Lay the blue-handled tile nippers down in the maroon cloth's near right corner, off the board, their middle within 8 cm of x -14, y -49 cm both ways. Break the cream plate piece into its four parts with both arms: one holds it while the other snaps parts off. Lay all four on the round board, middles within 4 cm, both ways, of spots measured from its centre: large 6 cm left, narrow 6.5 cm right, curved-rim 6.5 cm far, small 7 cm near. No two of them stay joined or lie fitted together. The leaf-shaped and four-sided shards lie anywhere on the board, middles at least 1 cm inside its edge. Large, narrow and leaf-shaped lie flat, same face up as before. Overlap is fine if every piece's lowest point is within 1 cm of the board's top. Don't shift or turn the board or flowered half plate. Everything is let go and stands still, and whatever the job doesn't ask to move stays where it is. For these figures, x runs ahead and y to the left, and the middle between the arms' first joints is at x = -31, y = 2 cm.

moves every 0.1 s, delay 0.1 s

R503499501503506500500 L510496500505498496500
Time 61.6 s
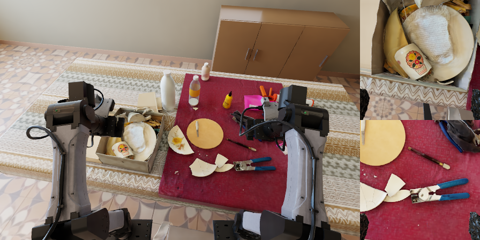C551 R574634343500589546600501499094 L437633344500588547600501498094

R506497502507513500500 L520491500510496491500
R508506502506518502494 L531499498510494485493
R508512503505522503494 L539503497511492481493
R506511504504519503500 L535504499509493482495
R506513506503519504500 L536507502507492481493
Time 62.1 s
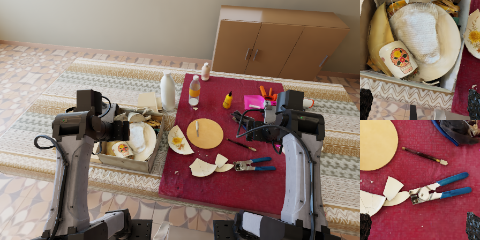C551 R575640342505589545598503483089 L446638341508586550599489504087

R507514506503519505500 L537508504507491480494
R506514504502518505500 L539510501506492479500
R506519505500519505493 L540509500506491478494
R507523507499519505493 L540508501507490477494
R507527508497519505500 L540507502507491478500
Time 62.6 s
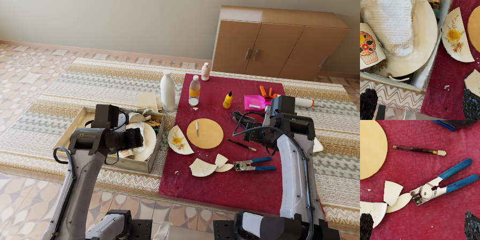C551 R577648343508591541593508463082 L459647339519584551594470514076

R507529507497520505500 L539509503507489478494
R507529507498521505500 L538510505508486477494
R506522505499518504500 L530506506508487481500
R506520505500518504493 L530503507508487481494
R506521505500518504493 L532501509508487480494
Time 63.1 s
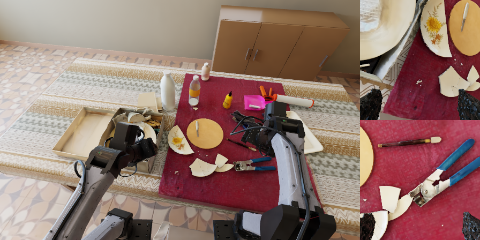C551 R579658344510594534582512445079 L472657336531579554584451524068

R506523504499518504500 L534503507507488480500
R509524503498520504500 L535504506507488478493
R512524502498522504500 L536502507508487477493
R513523501498521504500 L536500506508488477500
R512523500498520504492 L535501507507488478494
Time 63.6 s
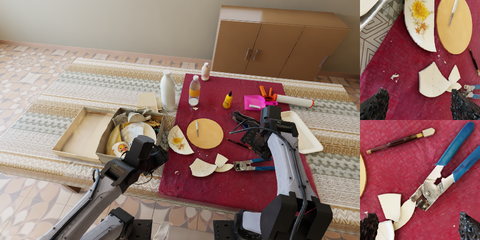C551 R580667344510595528569514429076 L487668333541572556570436531058

R511522501498520503492 L535502509506487478494
R509523501498519503500 L536506509505487478500
R508518501498516502500 L528502510504488481500
R508520500498516503500 L530501508504488480494
R509521499498518503500 L534499506505488478494
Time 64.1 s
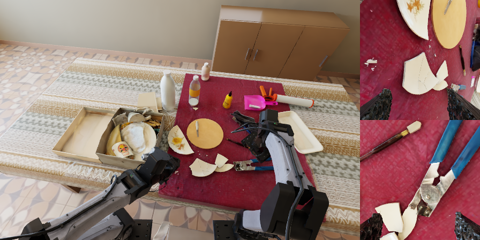C551 R581674345510597524555515418068 L498676331547565560554426539050

R509525498497519504500 L538502502505490477500
R508527497496520505493 L538504501504489476495
R508528498495520505493 L538501503505488473495
R507525497496518505500 L534496504505489475500
R506528497495519507500 L527501507505490476500
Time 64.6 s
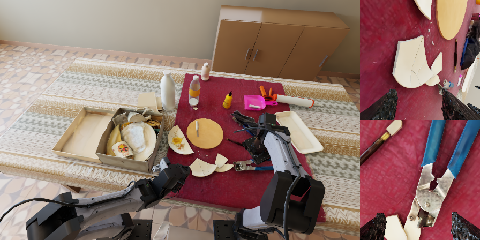C551 R584684344509598517536513408062 L511688326553559561538419544043

R505528496495520509500 L522502509505491477500
R502524496496517508500 L516500508505493480500
R501519494496513507500 L512497508505495484500
R501514494497510505500 L511491510505495485500
R502512493496509504500 L508497509504496489500
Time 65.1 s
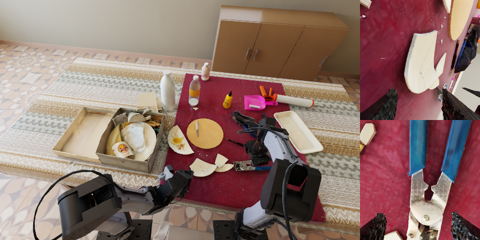C551 R586691344505599512520511403062 L515696327556551565524415547043

R502512492496508503500 L504500507503497492500
R500510492496506503500 L503499506503498494500
R500508493497504503500 L503497505503498495500
R499507494497504503500 L504498504502499497500
R499506494497503503500 L502500503
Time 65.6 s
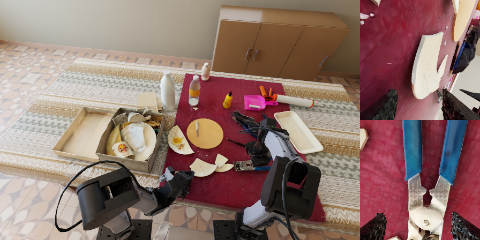C551 R587692344505599511516510402062 L516699328557550565521414547043

R498506494497503503500 L501501503501499499500
R499506494497503502500 L502502503501500499500
R499505494497502502500 L501501502
R498504494498502502500 L501500502
R498502496
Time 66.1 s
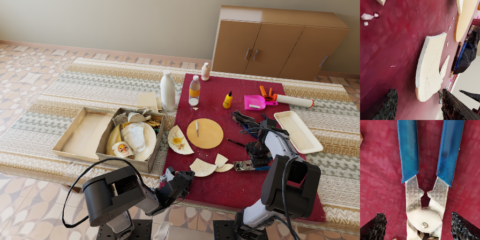C551 R587693343504599510514509401062 L516700328557550566521414547043

R499501497
hold
hold
hold
hold
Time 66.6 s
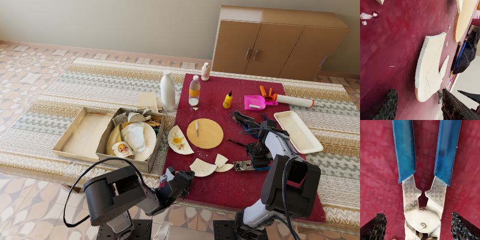C551 R587694342503600509513509401062 L516700328557550566521414547043

hold
hold
hold
hold
R502500505500498499500 L505500503
R504502509500496499500 L509500506
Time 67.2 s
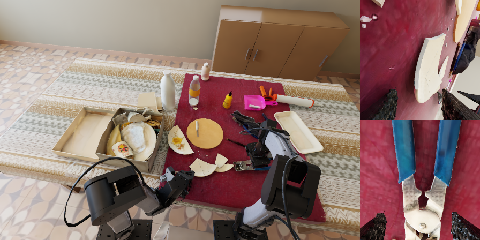C551 R587694342503600509513509401062 L516700328557549566520414547043

R504512508496497501500 L512506505499503503500
R505521508493497502500 L514512503497506506500
R505519508494498502500 L513512504497506506500
R505512509497498501500 L512512505496505506500
R505502511 L511511506496503505500
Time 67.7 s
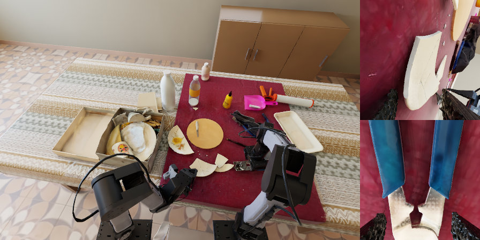C551 R587702341499600498513498401062 L520700332558548565522413545042

R505497513503497499500 L510510505496502505500
R503499508502499500500 L506510502496502505500
R501503502500500500500 L503511499496502505500
R501503502 L499507501498499503500
R500503502 L496503504499496501500
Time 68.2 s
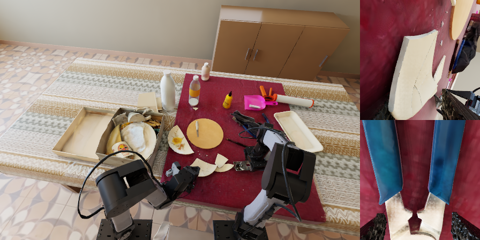C551 R587703341499600498513498401062 L523700334559549565522413545042

R500503502 L496503504499496501500
R500503501 L497504503499496501500
R500503501499500500460 L497504503499496501460
R500503501499500500460 L497503503499496501460
R499502500499500500460 L498501503499497500478
R499504498498500501471 L498500504499497499493
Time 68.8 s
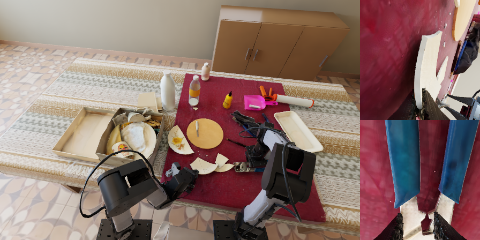C551 R587702342499600499513499401029 L522701333558550565523414545008

R499504498498500501471 L498500503499497500493
R499504498498500501471 L498500503499497500493
R497492494499500500490 L498489502
R495479489501500500490 L499478500500500500493
R499465487502498499490 L501462503501502498493
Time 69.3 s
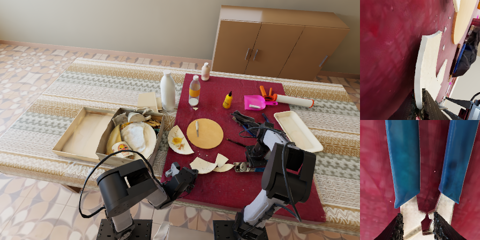C551 R587701342500600501513501401011 L521701334556551565522415547008

R502458483501496499489 L505447507503503494493
R513474474498493499500 L506446514505505488493
R522481469499490499500 L506452514506508484493
R527488465499488499500 L504461513506510483493
R500500500500500500500 L500500500500500500493
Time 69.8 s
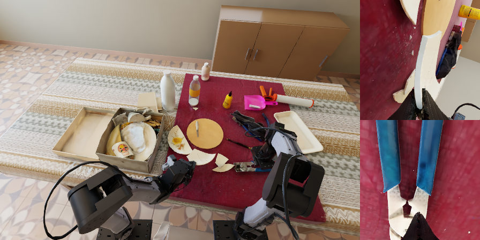C551 R594694334500600502515502401000 L517689341557546568514413547008

R500500500500500500500 L500500500500500500493
R497498505 L502501497
R504495502 L501498501
R505494502 L502496500
R503494503 L503495500
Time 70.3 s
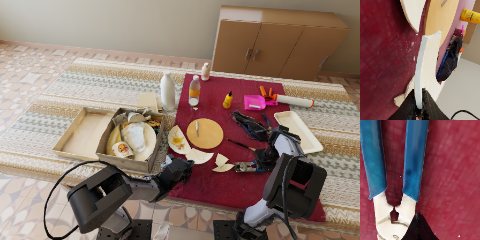C551 R593695333499600500515500401000 L517690341556548568515414549008

R503494503 L504495500
R503494503 L504494500501502498493
R502494503 L504494500501502498493
R501489513508502496540 L508484505504506491493
R499484523513504494540 L513473509507510484493
R497486526514506492540 L510468518509512479493
R494490525513507492527 L508466521510514476493
R489506518507507495519 L503475520507511480493
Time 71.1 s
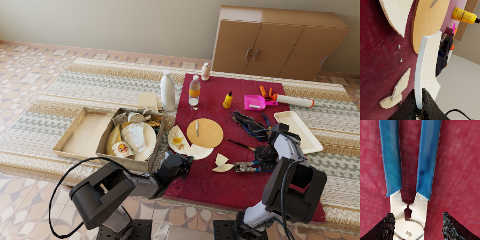C551 R593692339504599511512510401059 L515687348563539568504412547007

R488517511502507498506 L502480514506509485493
R492517506500506499500 L506482505505508489493
R496519505497504500500 L509482500505507491493
R498522503494502500500 L510483498505506493493
R497523501493501501500 L509485497505505494493
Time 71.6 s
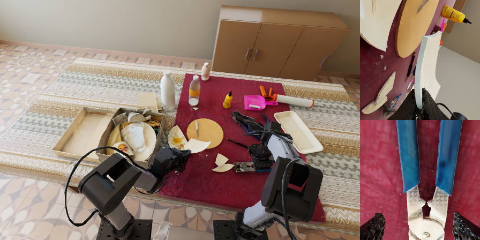C551 R589696342504599511507510401065 L514685352568532566497411546007

R498518502494500500500 L508487498504504495493
R499512501496500500500 L507488498504504495493
R498510501497500500500 L507488498504504496493
R498510500497500500500 L506490498503503496493
R498511499496500500500 L504492499502502497493
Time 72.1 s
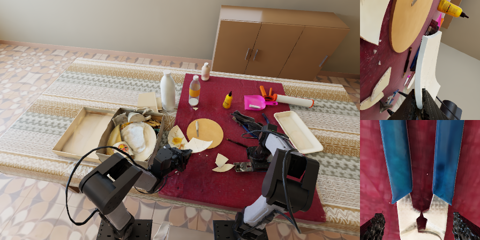C551 R589701341502600505507505400065 L515683352571528565495410544007

R497512498496500501500 L503495499
R497510499496500500500 L502498499
R498507500
R498505500
R498504501
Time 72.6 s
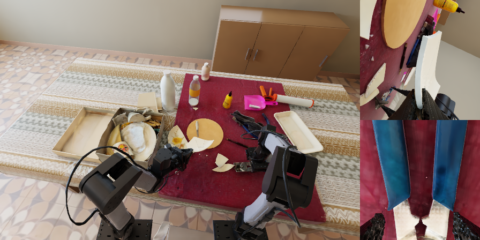C551 R589703341501600503507503400065 L516682352572526564494410543007

R498504501
R498504501
R499504501
R501502501
hold
hold
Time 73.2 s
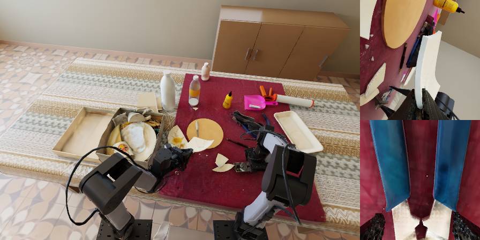C551 R588704341501600502507501400065 L516682352572526564494410543007

hold
hold
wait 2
R499502500499500501500
R498505499498499501500
R498504500
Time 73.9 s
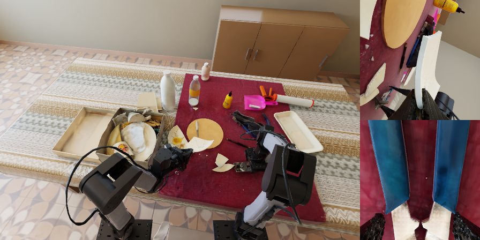C551 R588705340501600500507500400065 L516682352572526564494410543007

R498502500
R499499501501500500460
R500499501501500500460
R500499501501500501460
R500499500500500501460
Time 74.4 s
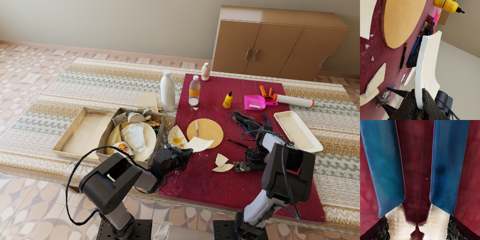C551 R588706340501600500507500400049 L516682352572526564494410543007

R500499500500500501460
R501487495502499500490
R501475490503498500490
R504461488504496499490
R506449485504494499490
R514463475501491500490
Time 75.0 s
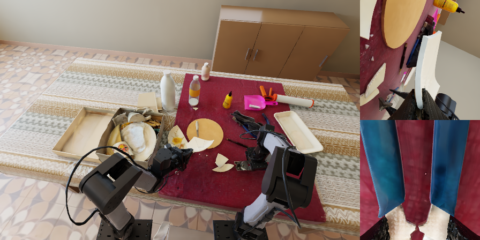C551 R589699340503600504509503400049 L516682352572526564494410543007

R521480466498489501490
R523497457495487502490
R513501464495488502490
R512501465496487502490
R517497466498486501490
